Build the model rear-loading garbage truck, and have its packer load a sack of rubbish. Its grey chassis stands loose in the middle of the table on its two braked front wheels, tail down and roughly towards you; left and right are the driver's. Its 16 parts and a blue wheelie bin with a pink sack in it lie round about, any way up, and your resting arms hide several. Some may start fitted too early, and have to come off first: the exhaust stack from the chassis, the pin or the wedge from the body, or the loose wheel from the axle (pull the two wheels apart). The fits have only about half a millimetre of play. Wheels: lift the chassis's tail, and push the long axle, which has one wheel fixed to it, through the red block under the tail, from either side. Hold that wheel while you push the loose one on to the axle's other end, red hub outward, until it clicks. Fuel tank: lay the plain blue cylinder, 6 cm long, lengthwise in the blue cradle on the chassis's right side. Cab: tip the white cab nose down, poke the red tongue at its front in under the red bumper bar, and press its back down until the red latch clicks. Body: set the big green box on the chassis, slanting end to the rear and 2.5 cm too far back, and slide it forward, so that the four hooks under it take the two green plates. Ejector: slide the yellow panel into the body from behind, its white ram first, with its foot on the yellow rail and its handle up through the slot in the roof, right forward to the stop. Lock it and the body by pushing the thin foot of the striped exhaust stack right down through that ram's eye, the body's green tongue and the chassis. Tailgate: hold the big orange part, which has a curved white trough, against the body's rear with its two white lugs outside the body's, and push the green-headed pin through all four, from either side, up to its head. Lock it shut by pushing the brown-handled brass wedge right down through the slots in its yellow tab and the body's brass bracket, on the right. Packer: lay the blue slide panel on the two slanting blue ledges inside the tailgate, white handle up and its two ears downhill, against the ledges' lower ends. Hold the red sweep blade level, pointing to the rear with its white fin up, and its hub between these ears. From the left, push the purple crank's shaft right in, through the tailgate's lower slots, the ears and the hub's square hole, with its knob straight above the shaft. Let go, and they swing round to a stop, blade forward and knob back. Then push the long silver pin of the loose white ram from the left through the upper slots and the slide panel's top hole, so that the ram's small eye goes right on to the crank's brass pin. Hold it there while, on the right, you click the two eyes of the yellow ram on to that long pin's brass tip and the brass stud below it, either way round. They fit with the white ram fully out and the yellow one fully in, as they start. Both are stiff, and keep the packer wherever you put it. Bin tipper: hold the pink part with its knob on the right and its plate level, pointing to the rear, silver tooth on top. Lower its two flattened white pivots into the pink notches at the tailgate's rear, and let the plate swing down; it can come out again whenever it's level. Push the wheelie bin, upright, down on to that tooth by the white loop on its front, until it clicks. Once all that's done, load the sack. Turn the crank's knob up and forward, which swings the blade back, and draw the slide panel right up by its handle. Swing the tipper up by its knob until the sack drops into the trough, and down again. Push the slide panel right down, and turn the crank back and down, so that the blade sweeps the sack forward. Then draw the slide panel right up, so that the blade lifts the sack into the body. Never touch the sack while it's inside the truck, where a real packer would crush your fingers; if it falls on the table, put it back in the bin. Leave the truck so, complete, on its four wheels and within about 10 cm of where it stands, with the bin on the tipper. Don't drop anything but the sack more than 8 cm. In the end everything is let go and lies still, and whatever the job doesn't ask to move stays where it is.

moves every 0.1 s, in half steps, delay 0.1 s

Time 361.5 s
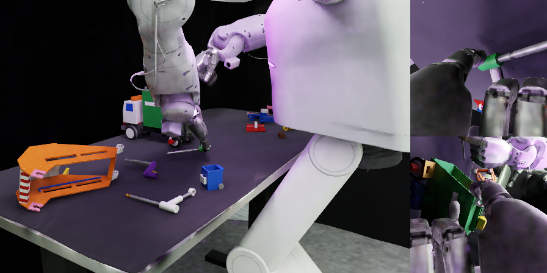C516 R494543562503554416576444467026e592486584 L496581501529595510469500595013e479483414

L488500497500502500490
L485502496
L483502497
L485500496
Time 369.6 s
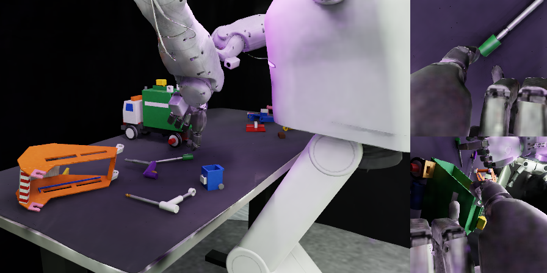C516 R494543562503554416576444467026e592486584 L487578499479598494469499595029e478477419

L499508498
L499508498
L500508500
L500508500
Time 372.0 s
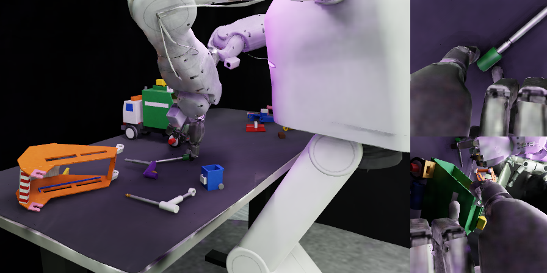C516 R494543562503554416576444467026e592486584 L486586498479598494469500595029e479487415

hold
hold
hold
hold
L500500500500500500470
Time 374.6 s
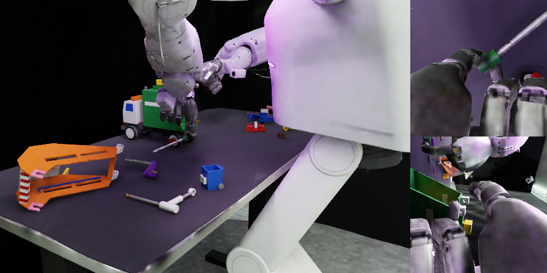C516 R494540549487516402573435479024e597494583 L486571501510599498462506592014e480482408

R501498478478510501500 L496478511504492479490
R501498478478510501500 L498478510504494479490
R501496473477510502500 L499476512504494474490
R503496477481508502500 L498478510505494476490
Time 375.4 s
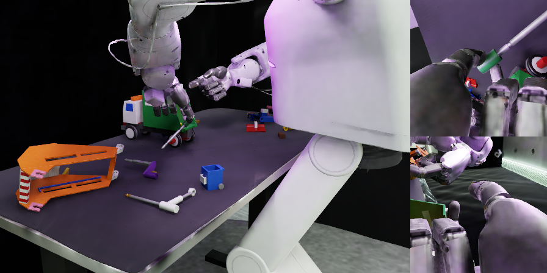C516 R494538538473484405572431491024e602500582 L485561506544589507456515589014e480482407

R501496473477510502500 L500476511504492474490
R502496475478508501500 L500478509505494476490
R500496476478508501500 L500480509505494476490
R499496474477510502500 L500476511504492474490
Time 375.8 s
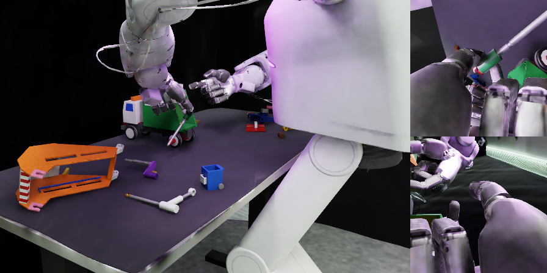C516 R494537533467468411572431498024e603504580 L486557508560579513455520587014e480483408

R500496476478510501500 L500478509503494477490
R502496475478508501500 L500480509503494477490
R501496473477510502500 L499476512504492474490
R500496476479510503500 L500478511506494478490
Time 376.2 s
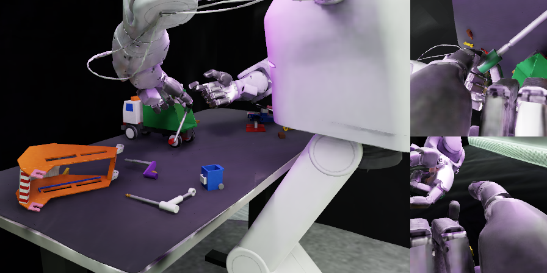C516 R495536528461454420573432504024e604508578 L485552510573566518455526585014e480485409

R501498488489504500500 L500480511506494478490
L500476511504492474490
L500478509503494477490
L500480509505494476490
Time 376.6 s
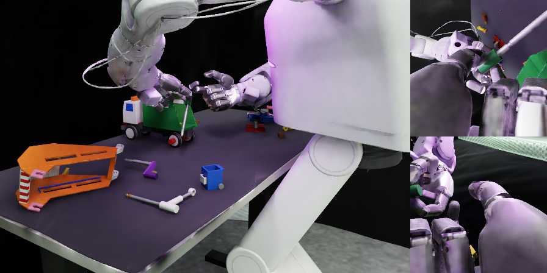C516 R495536526460450423573432506024e604510577 L485547512582552524455531584014e480487410

L500476511506492473490e504522500
L500480511503494477490e504522500
L500480509503494477490
L500476511506492473490
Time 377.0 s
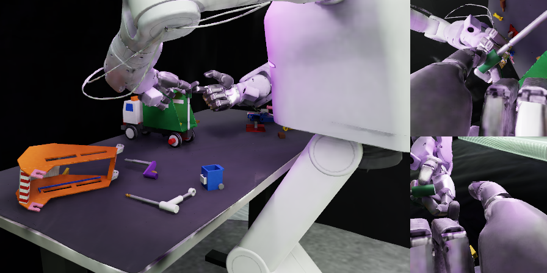C516 R495536526460450423573432506024e604510577 L485542515589536530457536583014e481490410

L500480509505494476490
L500480509503494477490
L500476511504494474490
L500480509503494477490
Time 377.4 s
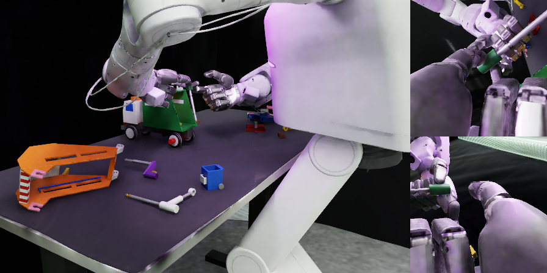C516 R495536526460450423573432506024e604510577 L485538517592517535461541582014e481493411

L500480509504494479490e507524497
L500480509505494481490e509526496
L501486506503494481490
L501486506503496483490
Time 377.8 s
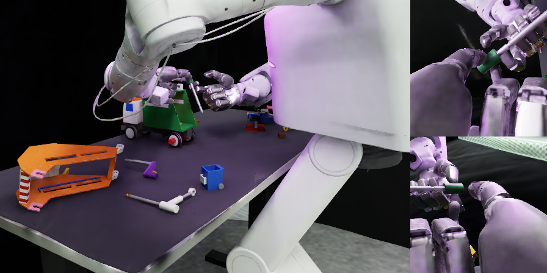C516 R495536526460450423573432506024e604510577 L485534519592503540463545581014e482496410

L501486506502496486490
L501488506502496486490
L500488504502498486490
L500490504501498488490
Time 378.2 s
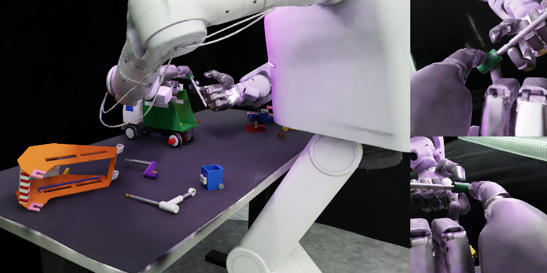C516 R495536526460450423573432506024e604510577 L485531520590492542466547582014e483498410

L500490504502496490490e507516495
L500490504502498490490e508518494
L501494502501498493490
L501494502501498493490
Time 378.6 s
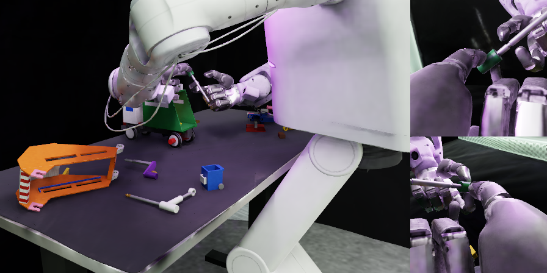C516 R495536526460450423573432506024e604510577 L485529521589486544468548582014e484500410

L499494503501498493490
L499494503501498493490
L499492503501498493490
L502492504501498493490
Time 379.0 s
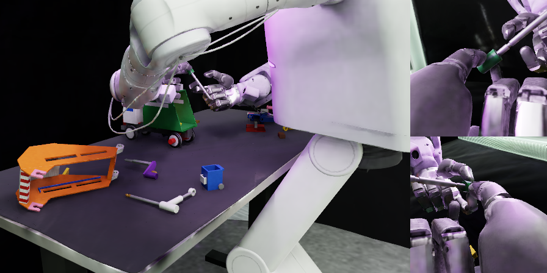C516 R495536526460450423573432506024e604510577 L485528521587481545469549581014e484501410

L502494504501498493490
L499494503501498493490
L499492503501498493490
L499492503501498493490
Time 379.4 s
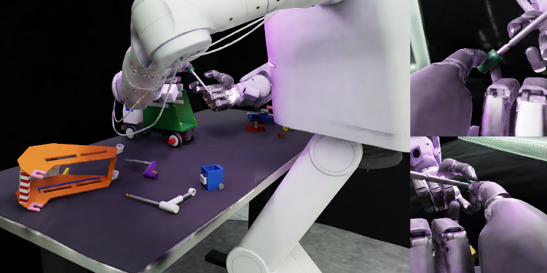C516 R495536526460450423573432506024e604510577 L485526522585476546470550582014e484501410

L499494503501498493490
L501496502e505512498
Le505510498
hold
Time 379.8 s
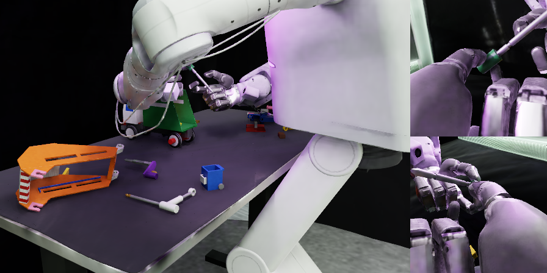C516 R495536526460450423573432506024e604510577 L485525522584473547471550581014e485502410

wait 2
R497498497
R496496495
R496496495
R496498495
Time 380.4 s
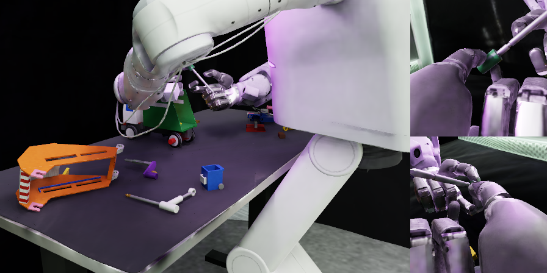C516 R494535526460450423573432506024e603510577 L485525522584473547471550582014e485502410

R496496495501502502500
R498498496
R498498496
R498498495
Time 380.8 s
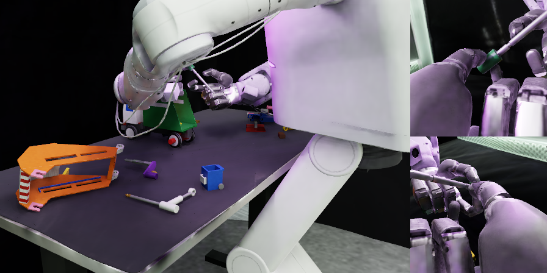C516 R494535525460450424574433505024e603510577 L485525522584473547471550582014e485502410

R495496493
R496496495
R496496495
R498498496
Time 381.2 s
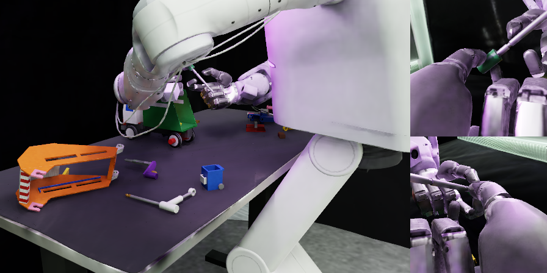C516 R493534524460450424574433505024e603510577 L485525522584473547471550582014e485502410

R498498496
R496498495
R495496493
R497496493
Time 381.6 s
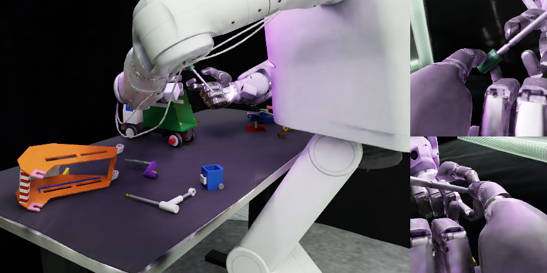C516 R492533523460450424574433505024e602510576 L485525522584473547471550582014e485502410

R498496495
R497498497
R497498497
R498498495
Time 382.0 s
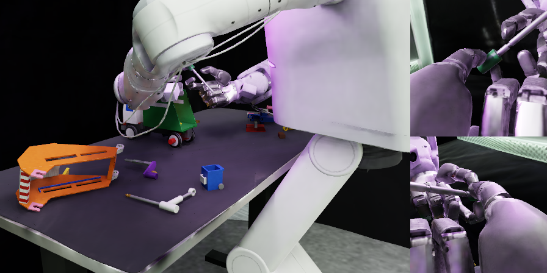C516 R492533522460450424574433505024e602511576 L485525522584473547471550582014e485502410

R498496495
R496496495
R496498495
R498498495
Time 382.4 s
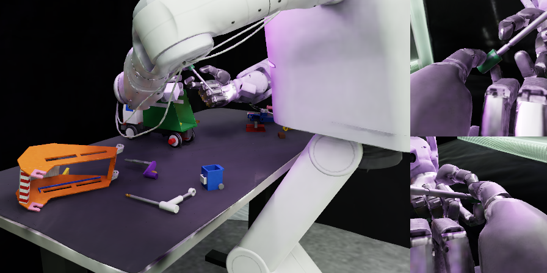C516 R491532521460450424574433505024e601511576 L485525522584473547471550582013e485502410

hold
hold
hold
hold
R498500501500502500477
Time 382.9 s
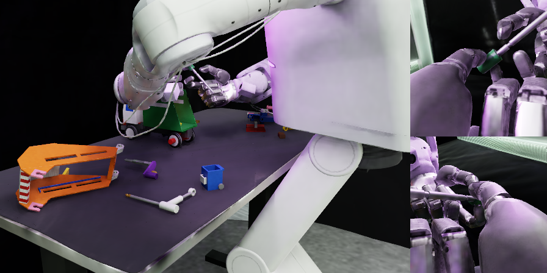C516 R491532521460450424574433505024e601511576 L485525522584473547471550582013e485502410

R500500500500500500477
hold
hold
hold
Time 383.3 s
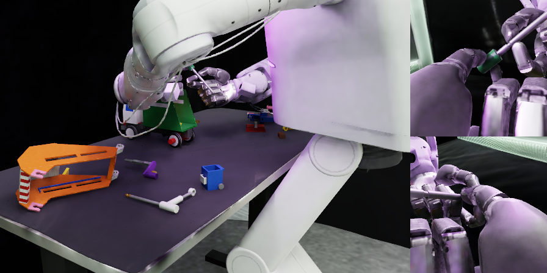C516 R491532521460450424574433505004e601511576 L485525522584473546471550582014e485502410

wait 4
L500500500500500500515
L500500500500500500515
L500500500500500500511
hold
hold
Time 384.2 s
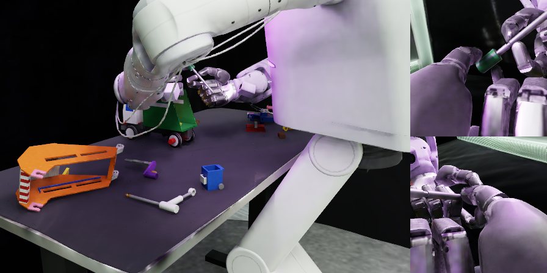C516 R491532521460450424574433505004e601511576 L485525522584473546471550582023e485503410

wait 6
L492502497
L487504495
L489504494
L490502493
L491502495
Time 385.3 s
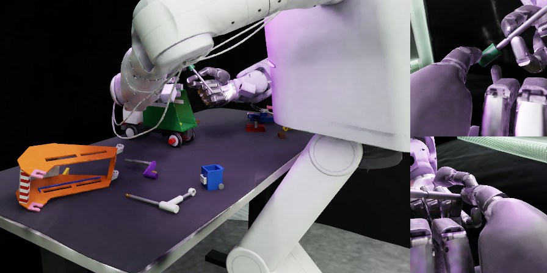C516 R491532521460450424574433505004e601511576 L483526521584473547471550581023e485503410

L491504495
L491502495
L491502495
L494502496
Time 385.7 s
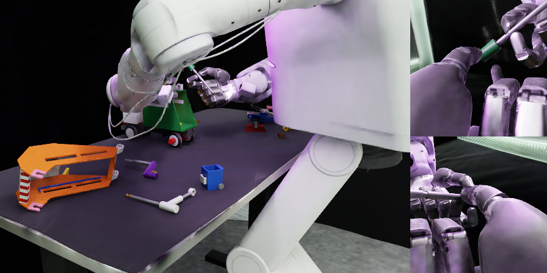C516 R491532521460450424574433505004e601511576 L481527520584473547471550581023e485503410

L495502498
L494502496
L494502496
L494502496e505510498
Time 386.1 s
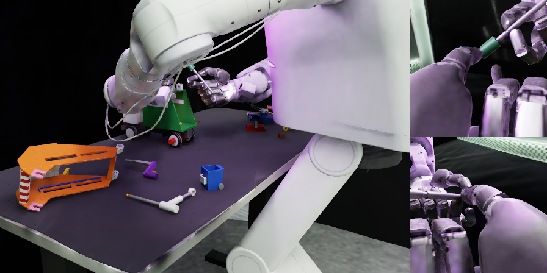C516 R491532521460450424574433505004e601511576 L479527519584473547471550581023e485503410

L495502498e505510498
L497504497
L496502495
L494502496
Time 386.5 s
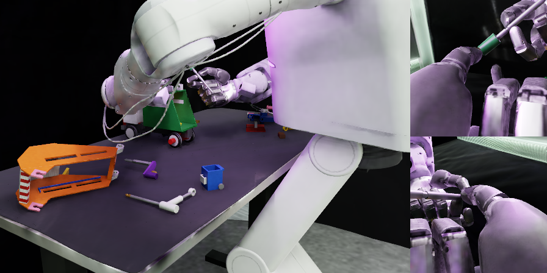C516 R491532521460450424574433505004e601511576 L478528519584473546471550582023e485504410

L494502496
L497502497
hold
hold
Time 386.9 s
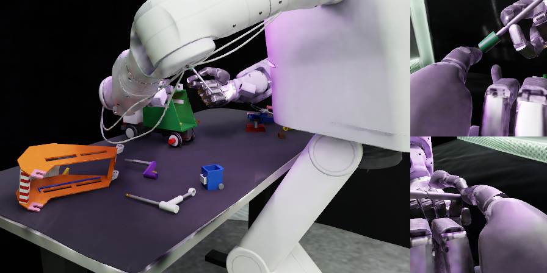C516 R491532521460450424574433505004e601510576 L477528518584473547471550581023e485504410

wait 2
R503512503511500500498
R507522506520500500498
R508524508524500500498
R506514504515500500498
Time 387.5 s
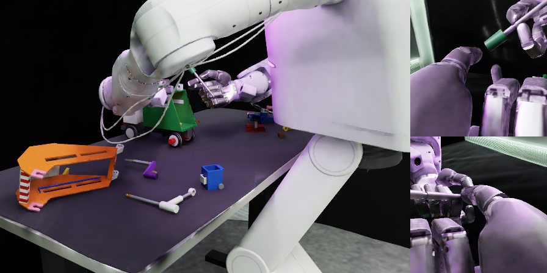C516 R492536521460460418574433497004e602509577 L477528518584473546471550582023e485504410

R506514504513502499498
R509524505520500500498
R510526507524500500498
R504514505514500498498
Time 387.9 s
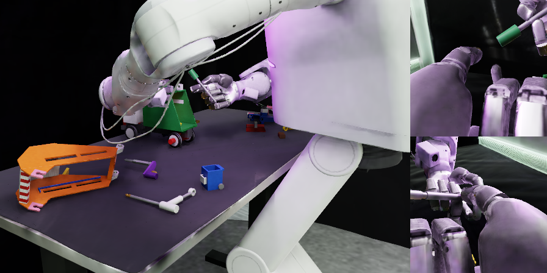C516 R494540522459471413574434487004e603508578 L477528518584473546471550582023e485504410

R504514505514500498498
R507522506522500499498
R509524505524500500498
R506514504513500501498
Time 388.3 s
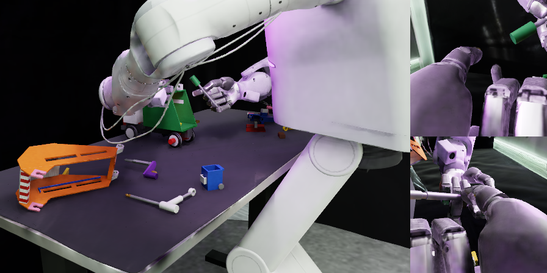C516 R496544523459484410573436478004e604506579 L477528518584473546471550582023e485504410

R504514505513500499498
R507522506522500499498
R510524507524500500498
R506514504513500501498
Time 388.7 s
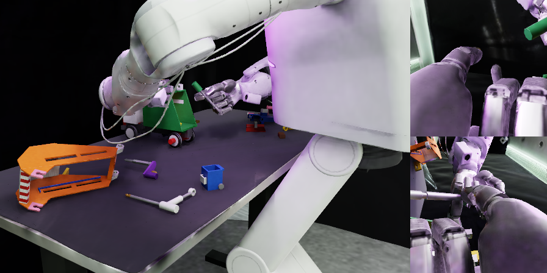C516 R497548524459497409573439470004e605504580 L477528518584473546471550582023e485504410

R505514502514500498498
R508522503522500499498
R510524507524500500498
R504514505513500501498
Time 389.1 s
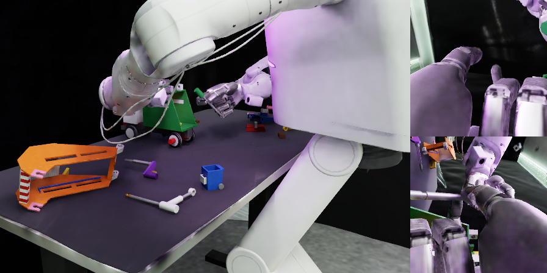C516 R499553525460510409573444461004e606503581 L477528518584473546471550582023e485504410

R504514505513500499498
R509522505522500499498
R509524505524500500498
R504514505513500501498
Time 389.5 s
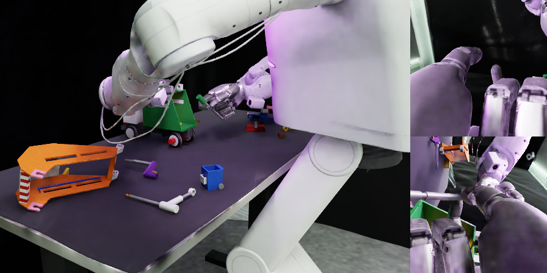C516 R500557526460523411573449454004e606501582 L477528518584473546471550582023e485504410

R504514505514500498498
R509522505522500499498
R509524505524500500498
R505514502513500499498
